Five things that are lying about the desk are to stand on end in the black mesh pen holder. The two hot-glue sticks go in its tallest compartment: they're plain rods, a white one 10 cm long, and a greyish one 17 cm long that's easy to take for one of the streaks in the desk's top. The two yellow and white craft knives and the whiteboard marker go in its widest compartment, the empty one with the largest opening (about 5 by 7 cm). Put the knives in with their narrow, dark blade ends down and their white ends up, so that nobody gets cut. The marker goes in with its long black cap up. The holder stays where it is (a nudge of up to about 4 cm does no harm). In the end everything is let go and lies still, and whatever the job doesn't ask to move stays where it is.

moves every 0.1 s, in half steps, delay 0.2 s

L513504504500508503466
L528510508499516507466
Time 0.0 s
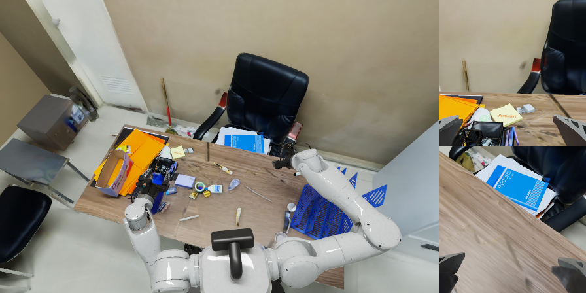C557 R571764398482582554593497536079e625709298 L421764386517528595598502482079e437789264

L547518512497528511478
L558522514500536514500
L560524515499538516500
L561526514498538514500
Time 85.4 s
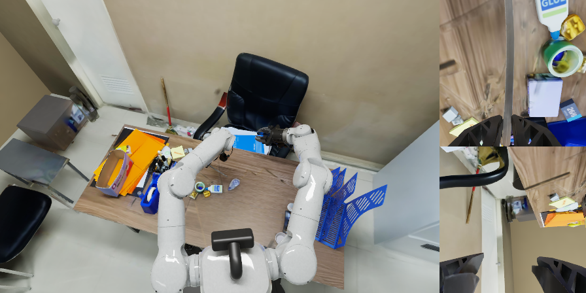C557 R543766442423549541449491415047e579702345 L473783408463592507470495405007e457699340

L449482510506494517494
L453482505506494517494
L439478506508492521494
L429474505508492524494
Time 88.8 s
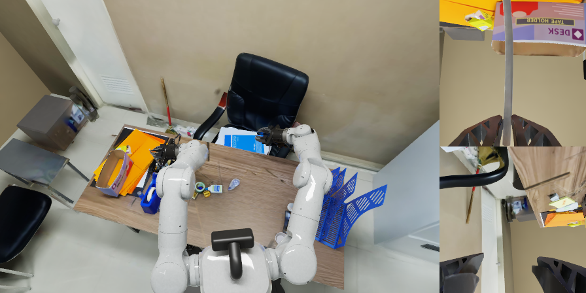C557 R543766442423549541449491415047e579702345 L406755408408531523477502403007e460684333

L494568497
L500560500
L500556500
L500554503
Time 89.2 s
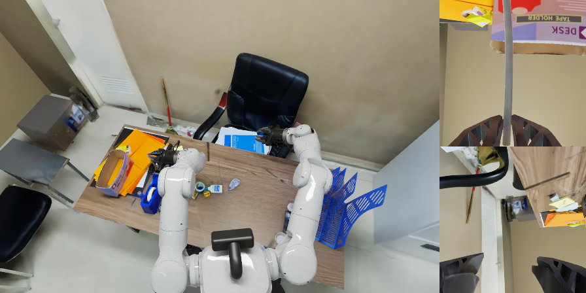C557 R543766442423549541449491415047e579702345 L403763407407525526474501403007e460689336

L500556500
L500532500
L499524501
L499524504
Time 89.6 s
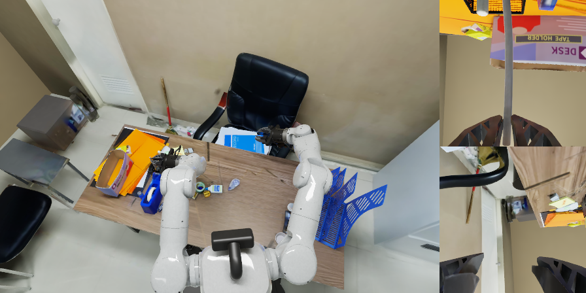C557 R543766442423549541449491415047e579702345 L403773407407525526474501403007e460697339

L499528501
L499522501
L499516501
L499512501
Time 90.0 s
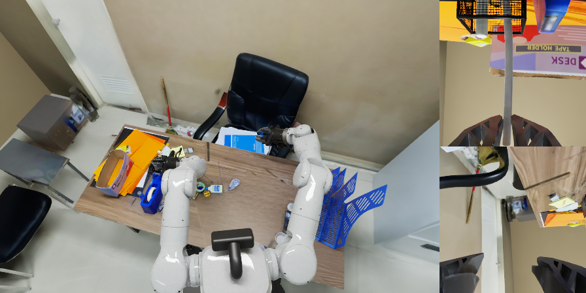C557 R543766442423549541449491415047e579702345 L403778407407525526474501403007e460701340

L499512501
L499512501
L499512501
L499508501
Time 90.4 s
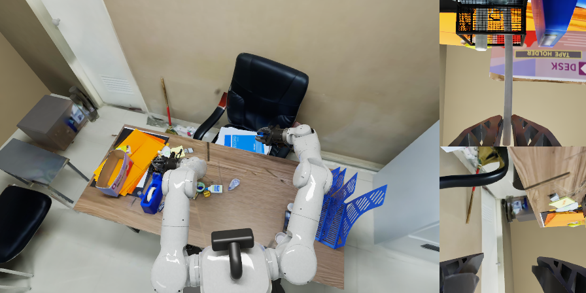C557 R543766442423549541449491415047e579702345 L403781407407525526474501403007e460703341

L499504501
hold
L497498503
L499498504
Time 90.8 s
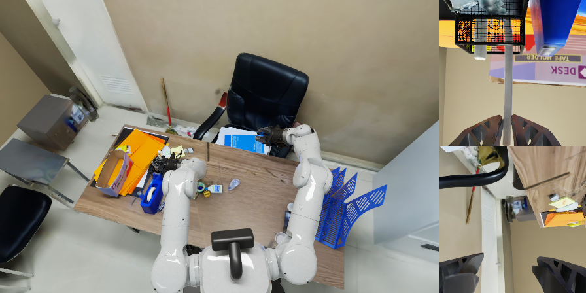C557 R543766442423549541449491415047e579702345 L403783407407525526474501403007e460704341

hold
hold
hold
hold
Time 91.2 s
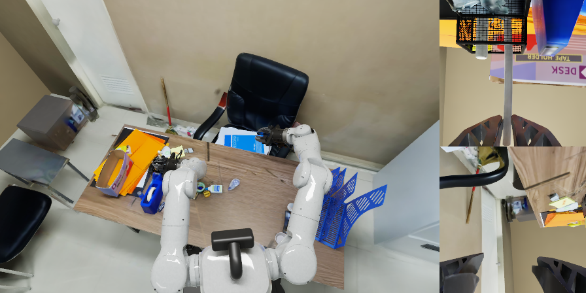C557 R543766442423549541449491415047e579702345 L403783407407525526474501404007e460705341

hold
hold
L499500499500500500514
L499500499500500500513
L500500500500500500510
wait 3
